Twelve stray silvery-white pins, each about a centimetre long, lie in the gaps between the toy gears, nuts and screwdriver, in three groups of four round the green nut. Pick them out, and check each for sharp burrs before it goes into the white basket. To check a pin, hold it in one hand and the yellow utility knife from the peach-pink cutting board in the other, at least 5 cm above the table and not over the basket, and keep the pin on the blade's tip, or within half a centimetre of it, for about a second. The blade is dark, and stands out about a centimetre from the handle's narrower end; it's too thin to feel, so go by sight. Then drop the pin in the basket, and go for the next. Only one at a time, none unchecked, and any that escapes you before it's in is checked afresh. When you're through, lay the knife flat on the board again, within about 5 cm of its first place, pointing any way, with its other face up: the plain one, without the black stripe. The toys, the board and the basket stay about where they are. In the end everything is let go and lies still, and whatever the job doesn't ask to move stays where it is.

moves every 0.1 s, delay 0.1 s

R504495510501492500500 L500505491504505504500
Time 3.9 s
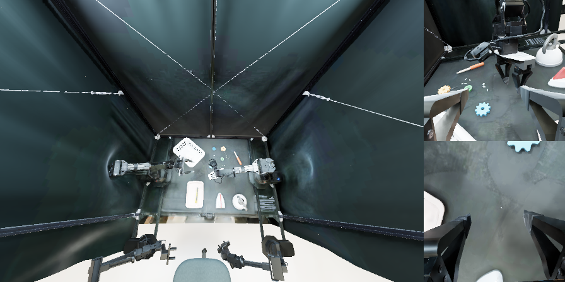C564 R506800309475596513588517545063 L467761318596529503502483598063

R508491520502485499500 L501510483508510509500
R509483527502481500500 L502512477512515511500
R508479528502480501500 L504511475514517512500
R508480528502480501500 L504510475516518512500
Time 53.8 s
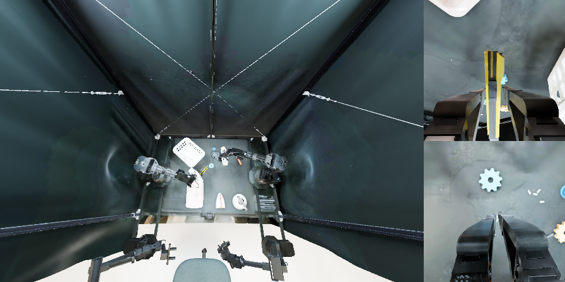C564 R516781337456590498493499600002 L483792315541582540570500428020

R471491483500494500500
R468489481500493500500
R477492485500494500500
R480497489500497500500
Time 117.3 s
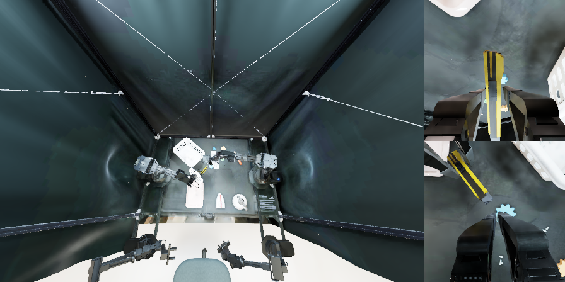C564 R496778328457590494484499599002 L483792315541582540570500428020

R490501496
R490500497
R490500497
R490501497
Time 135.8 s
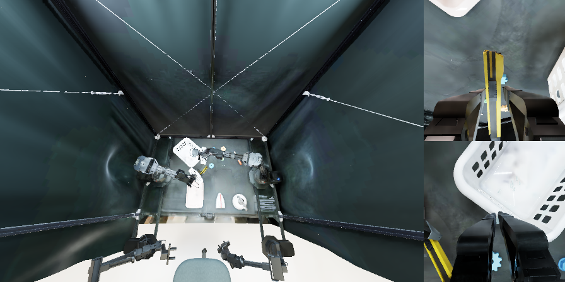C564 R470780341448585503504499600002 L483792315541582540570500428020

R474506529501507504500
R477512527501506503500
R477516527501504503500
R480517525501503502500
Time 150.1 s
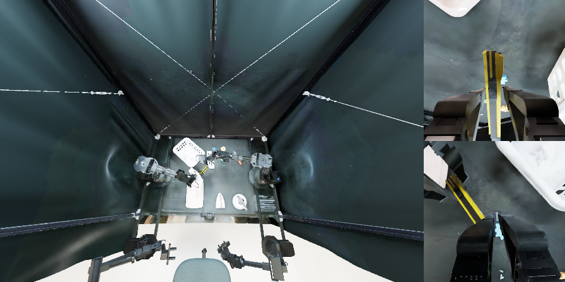C564 R487777329455589495487499599002 L483792315541582540570500428020

R472502526501508504500
R470504527501508504500
R470503529500509505500
R469503530500509505500
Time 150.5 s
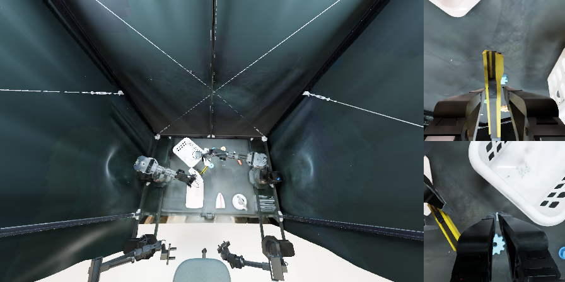C564 R478778337451587499496499600002 L483792315541582540570500428020

R470503531501509505500
R470505531501508505500
R469504531501508505500
R471504530501507505500
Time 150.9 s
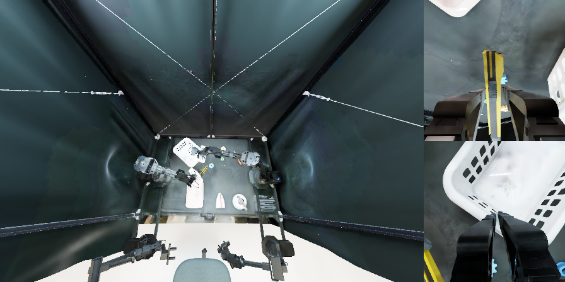C564 R467781346448585504506499600002 L483792315541582540570500428020

R474509529501506504500
R475514528501505503500
R478515526501504502500
R487505518501502502516
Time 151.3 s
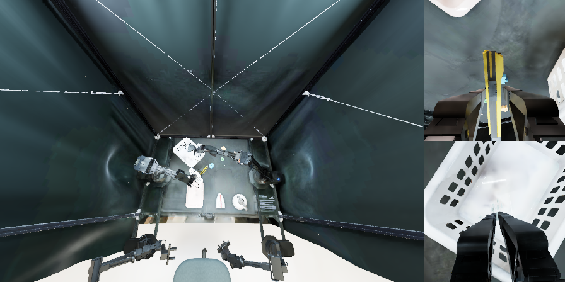C564 R458787354445583507512499599002 L483792315541582540570500428020

R494497510501501502516
R497493506501501502511
R499493505
R499493504
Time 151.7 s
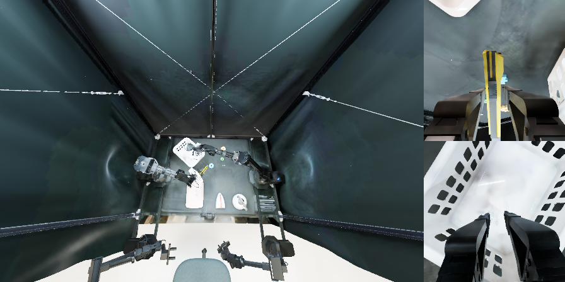C564 R456789356445583508513499599016 L483792315541582540570500428020

R499493505
R499492504
R515478500501498499500
R531463496501495497500
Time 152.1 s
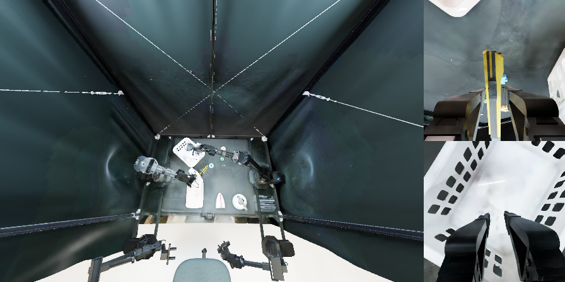C564 R456790356446584508513499599016 L483792315541582540570500428020

R540459494501494497500
R542465495501495499500
R541475495501496498500
R541483494501496498500
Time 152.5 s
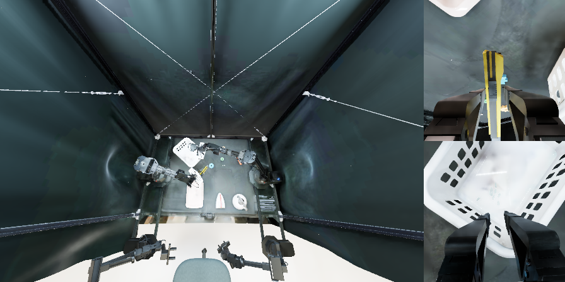C564 R469782353450587504506499600016 L483792315541582540570500428020

R541489493501496498500
R542492493501496498500
R529492497
R529497497501498500500
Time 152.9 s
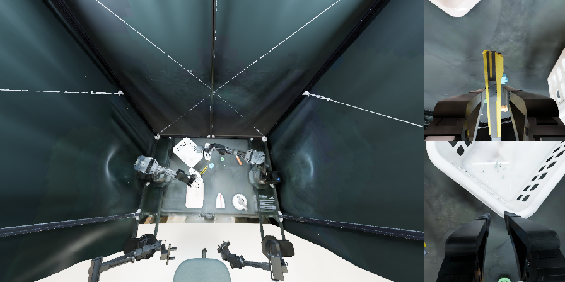C564 R482780349454589502500498600016 L483792315541582540570500428020

R534503494501496499500
R539505493501496498500
R528503497
R526505497501498499500
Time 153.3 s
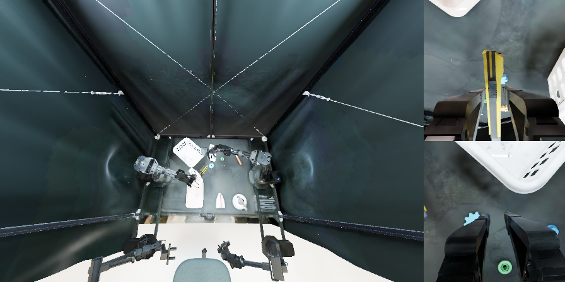C564 R493783347457590500496498600016 L483792315541582540570500428020

R531510496501496498500
R537513494501496497500
R527509497501497498500
R527510496500497499500
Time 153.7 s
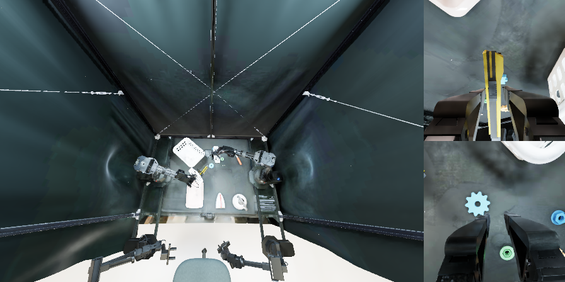C564 R503787344460592498491498600016 L483792315541582540570500428020

R532513494500497498500
R537516493500497497500
R527511496500498498500
R528512496501497498500
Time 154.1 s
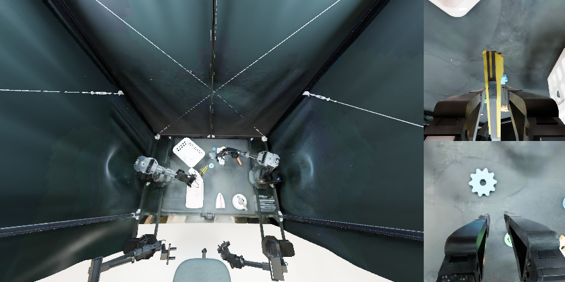C564 R513792342463593497487498599016 L483792315541582540570500428020

R533515495501497497500
R538518493501496497500
R528513495500497498500
R526516495500497498500
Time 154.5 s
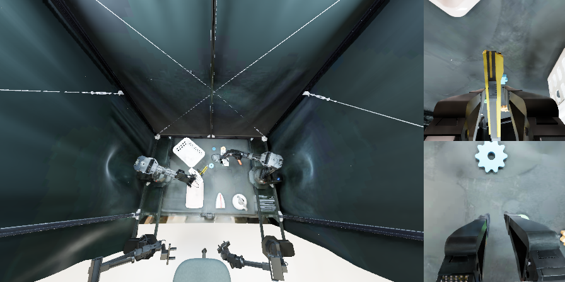C564 R523797339466594496482498598016 L483792315541582540570500428020

R527519494500497497500
R527520494500497497500
R522515496500498498500
R514516497500498500500
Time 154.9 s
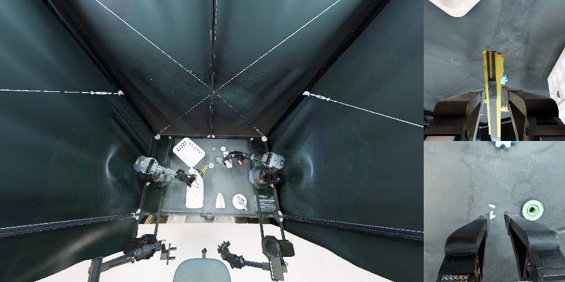C564 R531803337469595494477498597016 L483792315541582540570500428020

R507516498
R504516498499499501500
R505517498
R505515499498500500500
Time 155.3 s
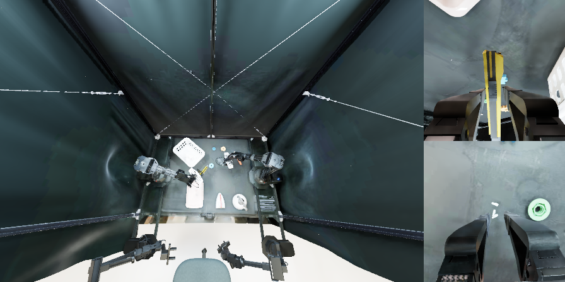C564 R532807336467594494475498597016 L483792315541582540570500428020

R506515498
R506515499499500500500
R505514499
R506513498
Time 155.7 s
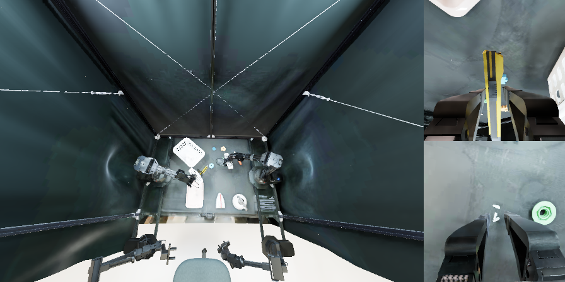C564 R532810336465593493474498597016 L483792315541582540570500428020

R506509499
R506507499
R507507498
R506506499
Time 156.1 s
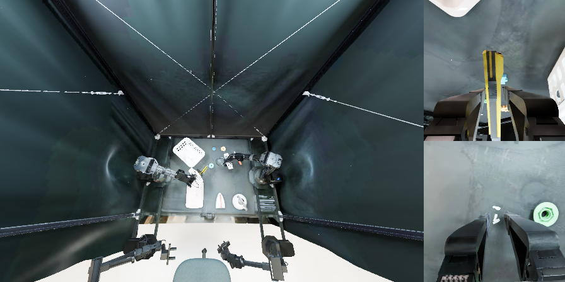C564 R532811336465593493475498597016 L483792315541582540570500428020

R506506499
R506506499
R506506499
R506506499
R506506498
R506506499
R506506499
R506506499
R506506499
R506505499
R506506499
R506505499
R506505499
R503511498498505502500
R500516497497510504500
R500518497497512504500
R500517497498512503500
R502515497498508502500
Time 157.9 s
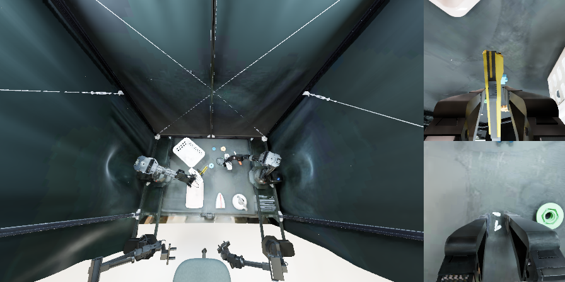C564 R530814336458591495486499599016 L483792315541582540570500428020

R504514496498504500500
R506511496
R507511496
R508510496499500498484
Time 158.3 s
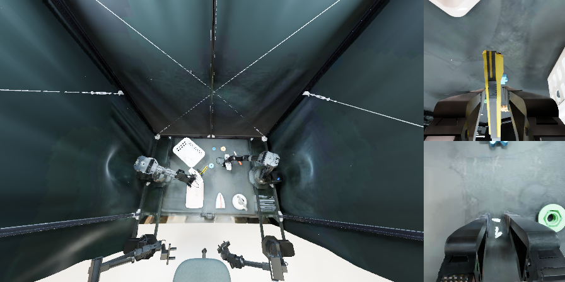C564 R529816336455589497492499600016 L483792315541582540570500428020

R508510496500499497484
R509510497500499497494
R509510497499499497494
R510510497499500497494
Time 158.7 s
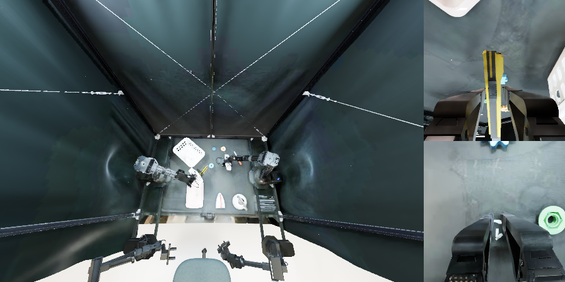C564 R528816336454589497492499600007 L483792315541582540570500428020

R507489496499500497494
R504468495499499496494
R491451494500496498494
R478446495502494500494
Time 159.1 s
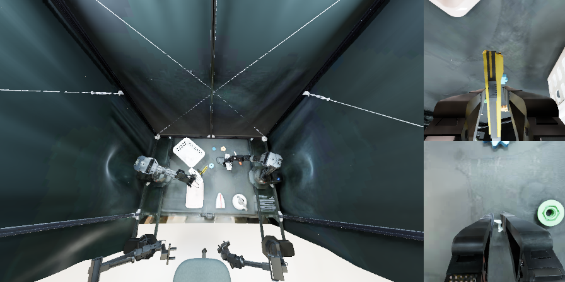C564 R529809335457590496493502600008 L483792315541582540570500428020

R472447494502494500494
R469447494502495500494
R463451494502496500494
R458456493502496501494
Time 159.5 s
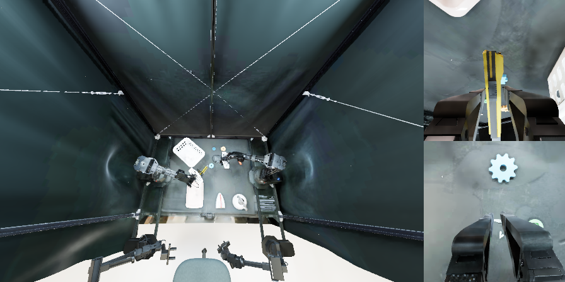C564 R519791333457590494488501599008 L483792315541582540570500428020

R457467493501496501494
R461477493501496500494
R467484494
R472491494
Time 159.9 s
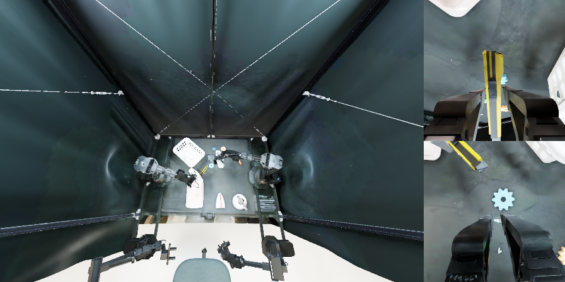C564 R505779331456590494484499599008 L483792315541582540570500428020

R475496494
R479499494
R485500496
R488499497
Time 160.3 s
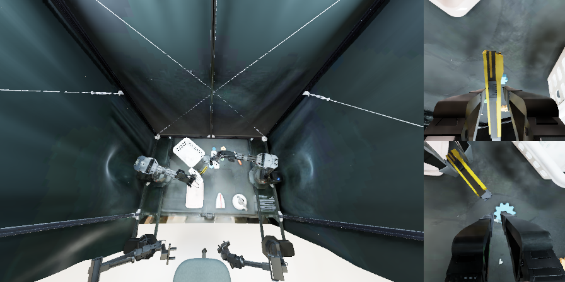C564 R497778328457590494484499599008 L483792315541582540570500428020

R489500497
R489500497
R490501496
R490500496
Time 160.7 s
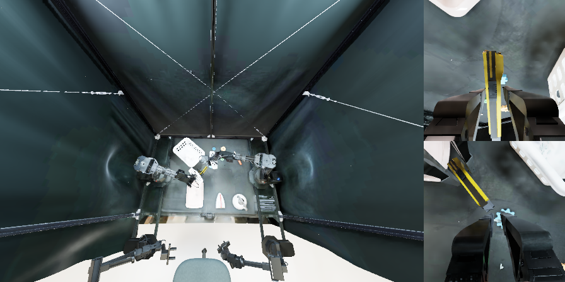C564 R494778328457590494484499599008 L483792315541582540570500428020

R490500496
R490500497
R493500498
R496500499
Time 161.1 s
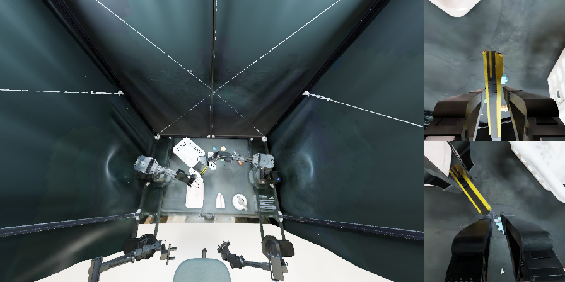C564 R491778327457590494484499599008 L483792315541582540570500428020

R498499499
R498499499
R498498500
R498498500
R498499499
R499499500
hold
R498498500
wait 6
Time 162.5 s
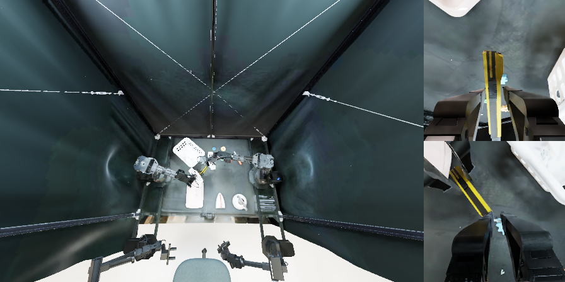C564 R491778326457590494484499599007 L483792315541582540570500428020

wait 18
R490498510500504502494
R478495520500508504494
R477494523500509505494
R475499527500510505494
R471504527500510504494
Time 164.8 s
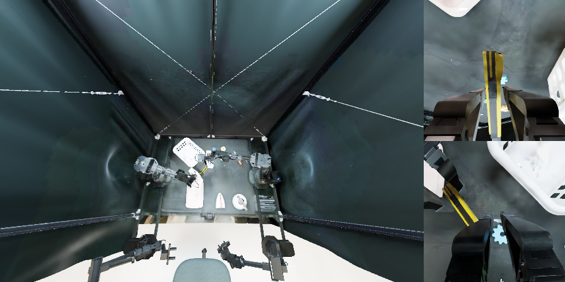C564 R484777331453588497491499600007 L483792315541582540570500428020

R467507529501510504494
R476503522501507504494
R477505523501506504494
R473506526501508505494
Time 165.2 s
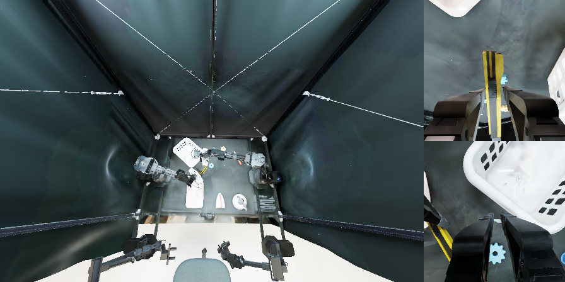C564 R474779338449586502501499600007 L483792315541582540570500428020

R469507530500509505494
R478504523501506503494
R481510522501505503494
R479516523501505502494
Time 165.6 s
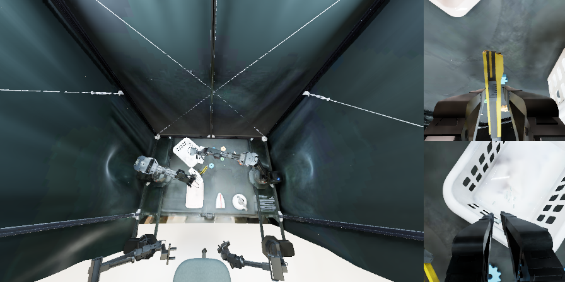C564 R465782345446584506509499600007 L483792315541582540570500428020

R476521525500505502494
R485511521501503502514
R495502514501502502510
R499494508501501502506
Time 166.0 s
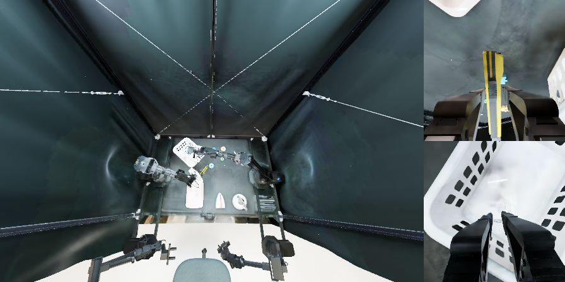C564 R458789350445583508513499599013 L483792315541582540570500428020

R499493506
R500495506
R500496506
R515480503501497498500
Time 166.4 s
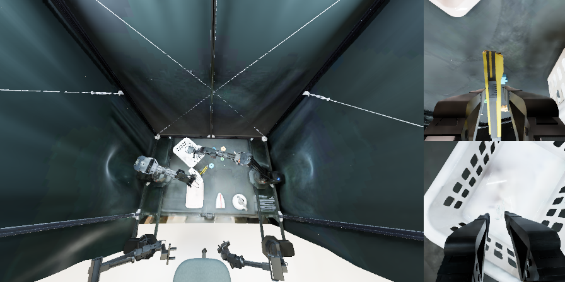C564 R458789350445583508513499599017 L483792315541582540570500428020

R530462500501494497500
R540459499501493497500
R544466499501493497500
R543478499501494497500
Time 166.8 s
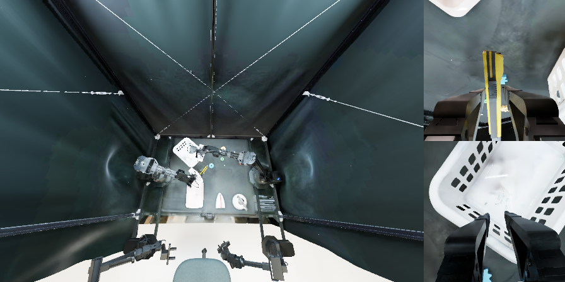C564 R467782349448585505506498600017 L483792315541582540570500428020

R544488498501494497500
R544495496501494497500
R545497497501495497500
R532497499500497498500
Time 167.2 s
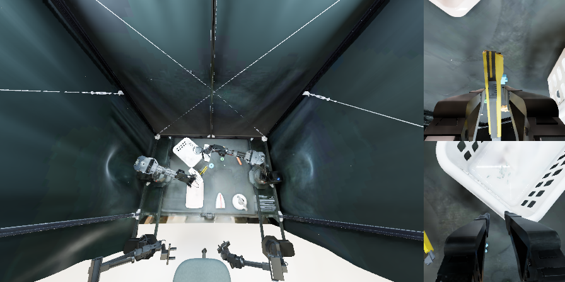C564 R481780346452588501498497600017 L483792315541582540570500428020

R531502499500496498500
R535507498501495498500
R541511497501495497500
R531506499501497498500
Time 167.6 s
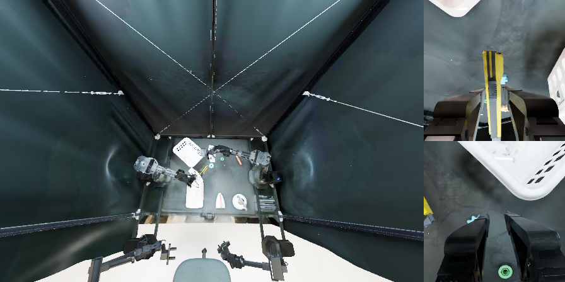C564 R492783345456590499491497600017 L483792315541582540570500428020

R530507499500497499500
R535511497500495498500
R540515497501495497500
R530510498501497498500
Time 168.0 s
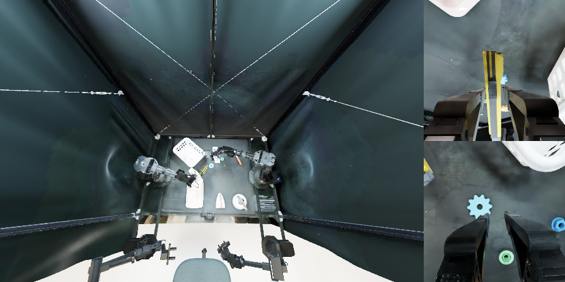C564 R502787343458591497485497599017 L483792315541582540570500428020

R531511497500496497500
R535514496500495496500
R541517496500495496500
R531512497500496497500
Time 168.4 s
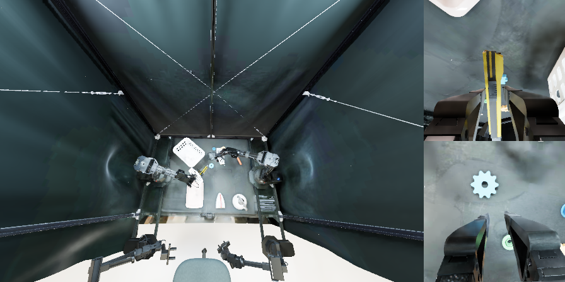C564 R513792341462592495479497598017 L483792315541582540570500428020

R531513497500496497500
R535515496500496497500
R541518495500495496500
R531514497500497497500
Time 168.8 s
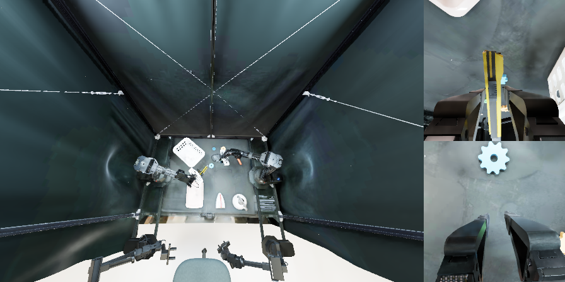C564 R523797340466594493473497596017 L483792315541582540570500428020

R530517496500497497500
R530520495500495497500
R531520495499496497500
R526517496499497497500
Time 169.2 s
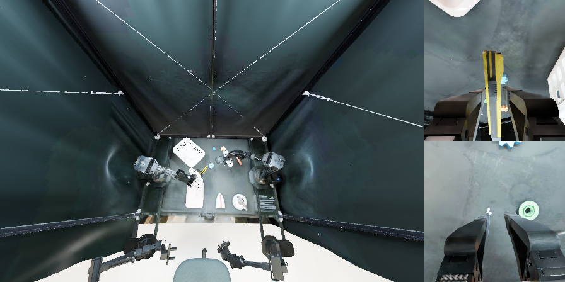C564 R532802338469595492467497594017 L483792315541582540570500428020

R517517496499498499500
R510517496498498500500
R507517496498499501500
R508517496
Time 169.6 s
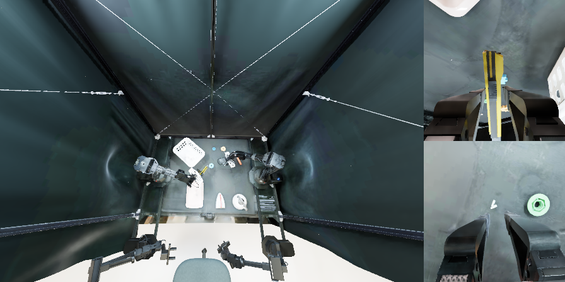C564 R536806337468594491464497593017 L483792315541582540570500428020

R507516496498500499500
R508516496498499499500
R508515496
R508515497497499499500
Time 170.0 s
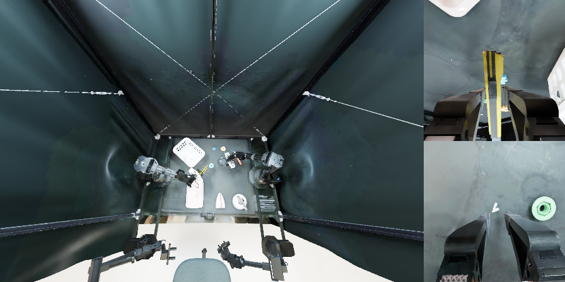C564 R535810337466594490463496593017 L483792315541582540570500428020

R508513498
R509510498
R509509497
R508507497
